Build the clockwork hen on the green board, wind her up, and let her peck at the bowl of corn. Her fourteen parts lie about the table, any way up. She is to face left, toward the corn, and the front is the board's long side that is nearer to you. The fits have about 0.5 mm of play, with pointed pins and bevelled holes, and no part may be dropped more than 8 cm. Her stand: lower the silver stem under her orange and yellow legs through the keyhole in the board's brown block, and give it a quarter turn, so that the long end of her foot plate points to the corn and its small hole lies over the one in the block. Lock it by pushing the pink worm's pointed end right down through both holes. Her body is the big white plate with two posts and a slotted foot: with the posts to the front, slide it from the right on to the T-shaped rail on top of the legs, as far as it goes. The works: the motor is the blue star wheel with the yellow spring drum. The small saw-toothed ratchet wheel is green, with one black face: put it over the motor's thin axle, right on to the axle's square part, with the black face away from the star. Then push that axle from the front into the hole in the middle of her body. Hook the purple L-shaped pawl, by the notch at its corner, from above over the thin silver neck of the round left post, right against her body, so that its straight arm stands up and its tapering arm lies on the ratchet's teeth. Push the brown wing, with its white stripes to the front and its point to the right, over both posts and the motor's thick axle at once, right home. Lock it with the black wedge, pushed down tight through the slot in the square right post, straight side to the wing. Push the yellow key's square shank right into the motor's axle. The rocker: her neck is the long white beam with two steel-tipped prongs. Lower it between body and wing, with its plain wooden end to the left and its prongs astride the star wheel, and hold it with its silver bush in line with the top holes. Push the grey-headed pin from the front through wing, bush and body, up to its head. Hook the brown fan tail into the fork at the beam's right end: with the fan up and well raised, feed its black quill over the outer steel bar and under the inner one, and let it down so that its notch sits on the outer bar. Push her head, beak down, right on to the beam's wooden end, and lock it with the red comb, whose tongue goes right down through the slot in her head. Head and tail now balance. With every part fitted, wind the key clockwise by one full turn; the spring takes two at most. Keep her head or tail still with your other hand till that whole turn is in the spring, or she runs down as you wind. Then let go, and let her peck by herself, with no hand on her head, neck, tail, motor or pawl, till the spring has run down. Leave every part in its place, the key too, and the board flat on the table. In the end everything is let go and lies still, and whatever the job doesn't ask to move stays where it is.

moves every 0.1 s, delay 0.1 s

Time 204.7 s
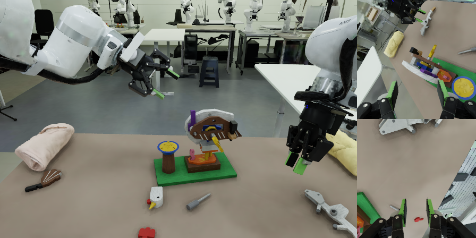C527 R575601376472592473520478404037e602503280 L496563424583553481447563443070e415513319

R528511482501467495500
R528513482500467496500
R527514481498467496500
R527514482496467497500
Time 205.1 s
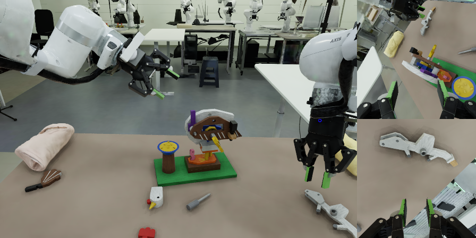C527 R587606368494593465563476426037e602503280 L496563424583553481447563443070e415513319

R528515482494468497500
R528516483493468497500
R526519483492469498500
R524519483491471499500
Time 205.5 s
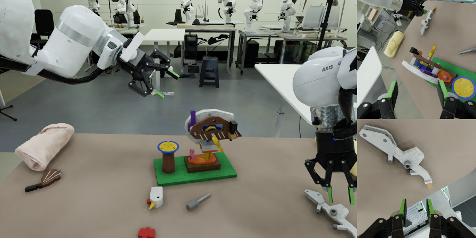C527 R598613359516589458589468467037e601503280 L496563424583553481447563443070e415513319

R518520487494483499500
R511520491498494499500
R504511497
R502504501
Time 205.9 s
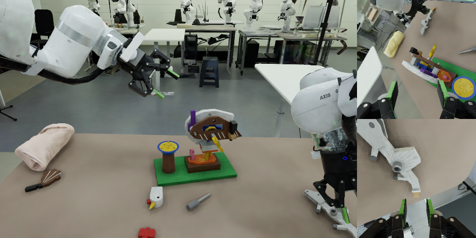C527 R605620353526586456593466489037e601503281 L496563424583553481447563443070e415513319

R499499503
hold
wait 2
R503511495
R506522489
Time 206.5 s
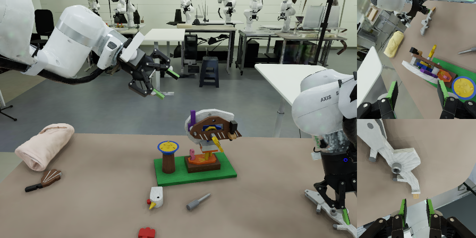C527 R605621353526586456593466489037e601503281 L496563424583553481447563443070e415513319

R509529487
R508525489
R505516494
R503511495
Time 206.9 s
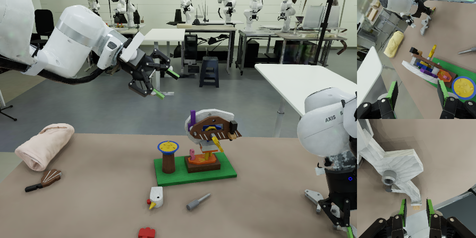C527 R608631348526586456593466489037e602503282 L496563424583553481447563443070e415513319

R502505499
R501502500
R501501501501500500464
R500501501501500500464
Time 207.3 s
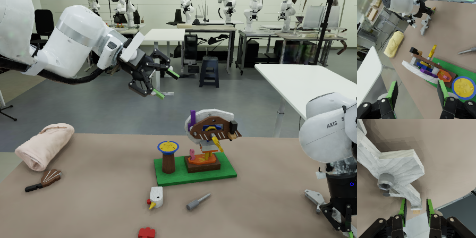C527 R608632347526586456593466489035e602503282 L496563424583553481447563443070e415513319

R501501500500500500467
R501500500500500500477
R501500500500500500480
R500500500500500500480
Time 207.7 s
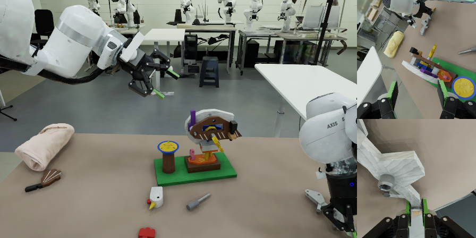C527 R609633347526586457593466489020e602503281 L496563424583553481447563443070e415513319

R500500500500500500480
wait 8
R500487500
R500475500
R499467500
R498470499
R498485499
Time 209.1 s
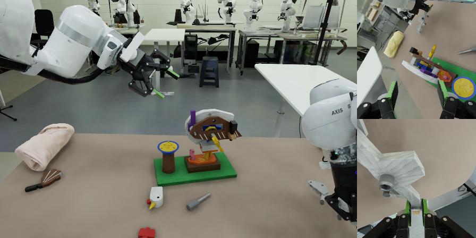C527 R609623348527586457593466489020e601503276 L496563424583553481447563443070e415513319

R499495500
hold
hold
hold
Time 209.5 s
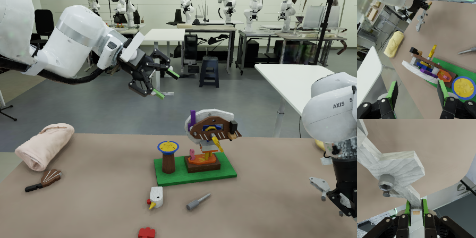C527 R609621347527586457593466489020e601503274 L496563424583553481447563443070e415513319

hold
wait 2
R492495503501506501490 L502498497496496502460
R485490506502512501490 L504497493491493504460
R474480512503521502490 L507495486485488508460
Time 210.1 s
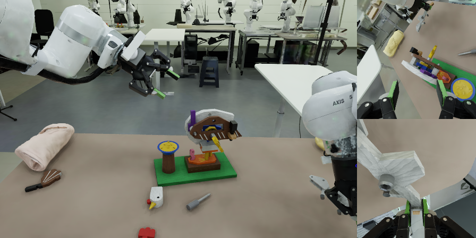C527 R606619348523587456593467483020e601503275 L497563423583553481448559438062e415512318

R466475515504528502490 L508494483480483511468
R461472518502532503490 L510494481478481512477
R460473517500533503490 L510494480477480511486
R459476518498533503490 L509496481477479511495
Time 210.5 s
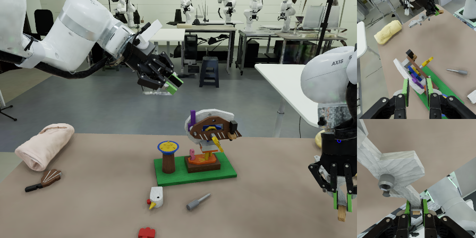C527 R592609355501590455578471444020e602503276 L501560416579559484461529413028e413509312

R460477518497533503490 L509496481477478511500
R459477517495533503490 L510496480478477510500
R460478517493533503490 L510497481479477510500
R459480517491532503490 L510498481479477510500
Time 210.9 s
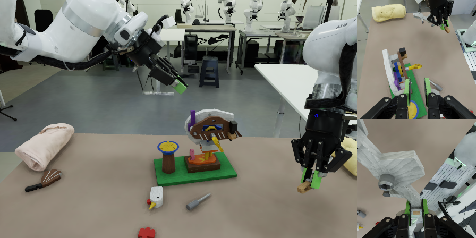C527 R575599363474587457542470414020e602503279 L505558408574566487491491401025e412506305

R459482518489531503490 L510497481479477510500
R459483518488530504490 L509499482480476510500
R459484519487530504490 L509499481481475509500
R459485518485530504490 L510499481481474509500
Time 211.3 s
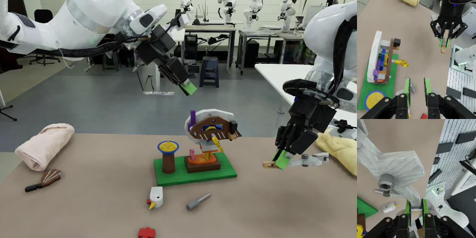C527 R557592370450577461501455411020e602503283 L509557400569572490528462412025e410505301

R459486518483528504490 L510500481481474509500
R459488519481527505490 L509500482482474508500
R459489520481527506490 L509500482483474508500
R459490519480525507490 L509502481483473507500
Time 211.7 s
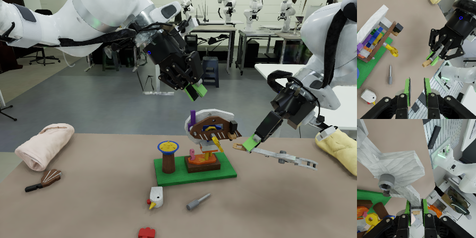C527 R540586378430563467471432432020e602504287 L514557393562578494563445444025e409504296

R459491517478524507490 L510502481483472507500
R460493517477521507490 L509503481484472507500
R463495518479520507490 L508502481485472507500
R473496513484514505490 L509502482486471507500
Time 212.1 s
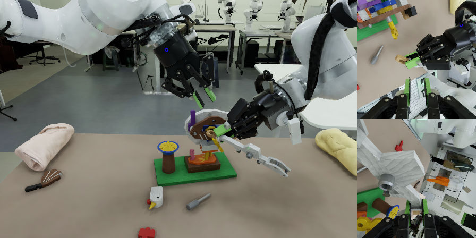C527 R523582385414545476462412471020e601505291 L518558384556583497582444491025e408503293

R482498508489509504490 L509504482486471506500
R493499503495504502490 L510505481487471506500
R498500502 L509505481487471505500
L509506483489472505500
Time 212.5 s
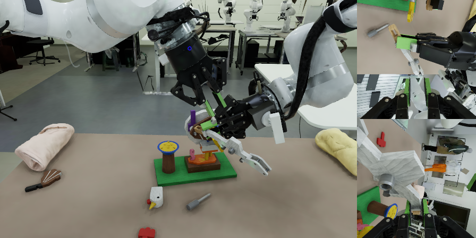C527 R517581388410538480464408487020e601505293 L523559377549587501580455539025e408503290

L509508485490474504500
L509514492495485503500
L510519498499496501500
L505513503
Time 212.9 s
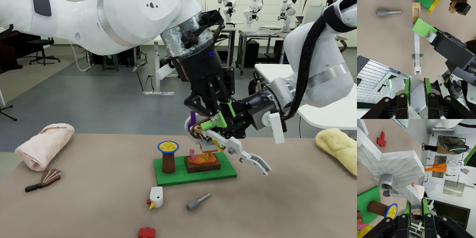C527 R517581388410538480464408487020e601505293 L527564371544590504567465565025e408503289

L502504501
L499496499
L499498499
hold
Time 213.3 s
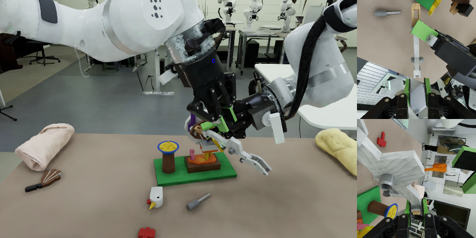C527 R517581388410538480464408487020e601505293 L528566372544590504567464565025e410503290

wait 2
L503508500
L506516501
L509520502
L509516502
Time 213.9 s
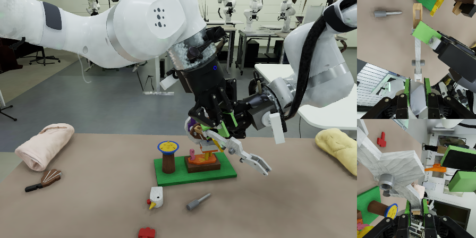C527 R517581388410538480464408487020e601505293 L529570372543590504567465565025e411503290

L507512501
L507512501
L507512501
L506511501
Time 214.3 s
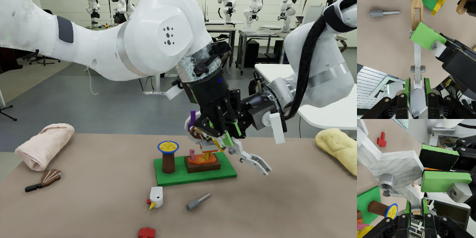C527 R517581388410538480464408487020e601505293 L532576372543590504567465565025e413504293

L503505500
hold
L501498499501500499474
L501499499501500499474
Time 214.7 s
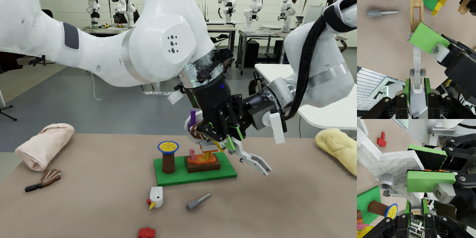C527 R517581388410538480464408487020e601505293 L533578373544590504567464565024e414504293

L500500499500500500477
L500500500500500500486
L500500501500500500490
L500500501500500500490
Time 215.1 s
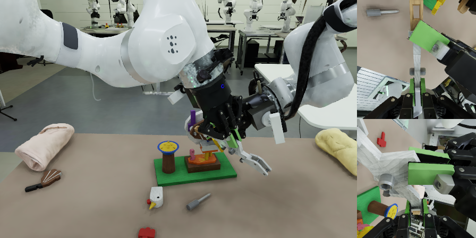C527 R517581388410538481464408487020e601505293 L533578372544590505567464565010e414504293

L500500501500500500490
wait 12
R500500500500500500514
R500500500500500500508
R500500500500500500508
hold
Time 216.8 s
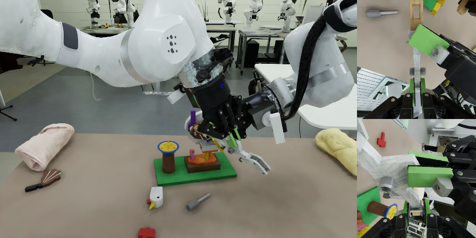C527 R517581388410538480464408487028e601505293 L533578373544590505567464565010e414504293

L502500496
L501500498
hold
hold
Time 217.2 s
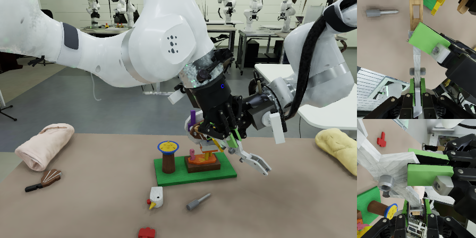C527 R517581388410538480464408487028e601505293 L533578373544590505567464565010e414504293

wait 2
R508497502
R516493504
R522490504
R521489503
R511494501 L491495504502502500490
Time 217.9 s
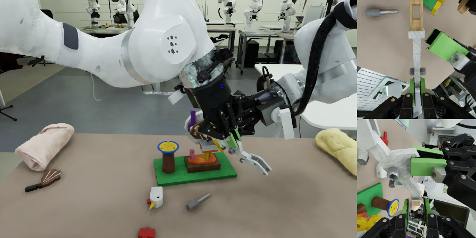C527 R523578390410538481464408486028e602505292 L533578372544590505567464565010e414504293

R503497500 L482490508505503500490
L464481515508506499490
L454478518511508499490
R499503499506498497500 L446478521512508499490
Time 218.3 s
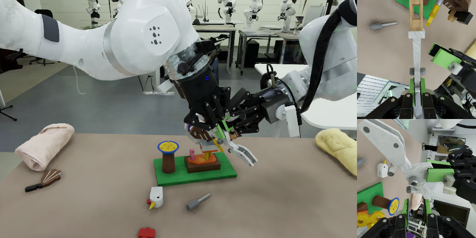C527 R525577390410538481464408487028e602505292 L523572377545589510571458557010e408503289

R497505497512497495500 L445481521513509500490
R492508493520494490500 L445485522513509500490
R490511491526492487500 L444487524513509500490
R489514490528489485500 L443491523514509501490
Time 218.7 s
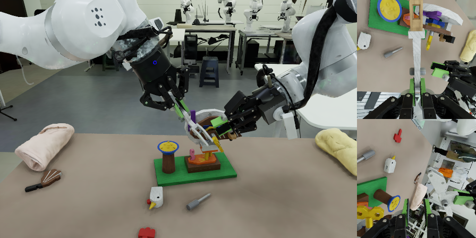C527 R523580389416552484457418463028e601504287 L500564387547585521577448538010e397502280

R489515491528487485500 L443494523515509502490
R491517492527485484500 L446498522514509502490
R490517492526484483500 L449501521513508502490
R491517490524482482500 L464503516509506501490
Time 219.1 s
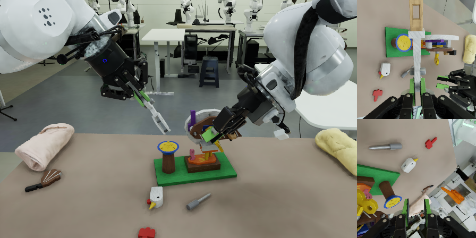C527 R519586385433574495454452425028e598503278 L476561397549581533581444516010e388503273

R491518491523481481500 L476503510506504501490
R491518492521480480500 L492501504503502500490
R491519492519480479500 L498499502
R491519492517479479500 L502499499
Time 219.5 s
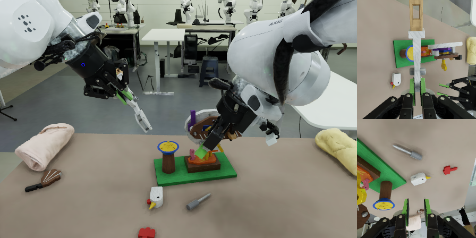C527 R515593381457590506472493404028e595503274 L467562401549579537583444508010e385504271

R491520493515478478500
R491522494513477477500
R490521495511477476500
R490521495509477476500
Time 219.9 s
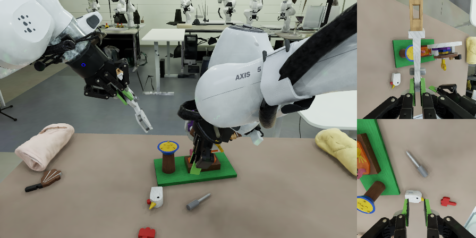C527 R511602378485597516510518402028e593504277 L468562401550579537583444508010e385504271

R490522494507478475500
R490522494505478474500
R489523494503478474500
R492528498500481476500
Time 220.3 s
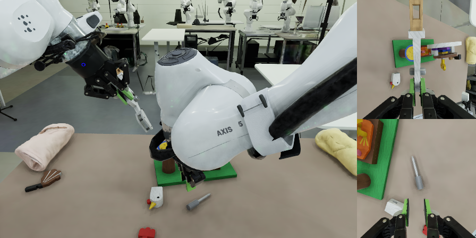C527 R507611374514596525550515415028e589506290 L468562401550579537582444508010e385504271

R497534501499484479500
R503531506500492489500
R506524509501498497500
R507509506
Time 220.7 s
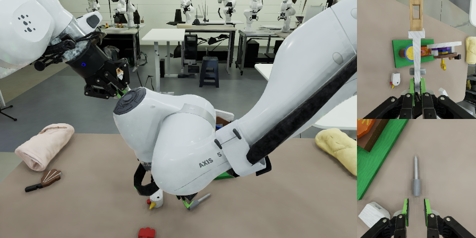C527 R506624374531591529567501426028e584513307 L468562401550579537582444508010e385504271

R502503501
hold
hold
hold
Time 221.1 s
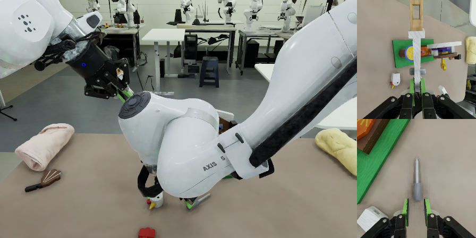C527 R507626375531591529567501426028e584513307 L468562401550579537582444508010e385504271

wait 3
R504507502
R507514504499500501500
R507519505
R505518505
R503512503
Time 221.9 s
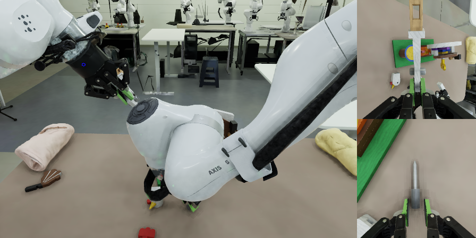C527 R509631377530591528567501426028e584513309 L468562401550579537582444508010e385504271

R501508502
R500504502
R499502501
R499501500500500500472
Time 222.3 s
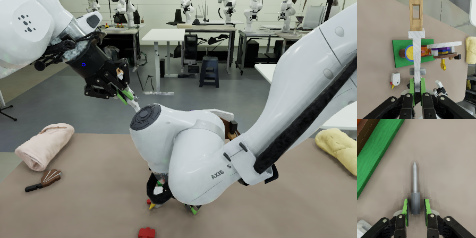C527 R510634378530591528567501426028e584514310 L468562401550579537582444508010e385504271

R499500500500500500472
R500501500500500500475
R500501500500500500484
R500501500500500500485
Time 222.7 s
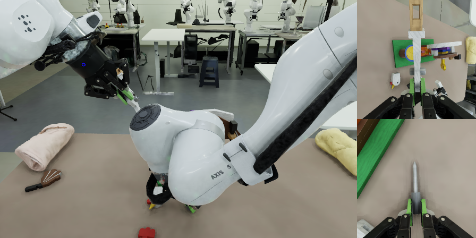C527 R510634378530591529567501426016e584514310 L468562401550579537582444508010e385504271

R500501500500500500485
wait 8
R500488500
R500475500
R501465500
R501465498
R501482498
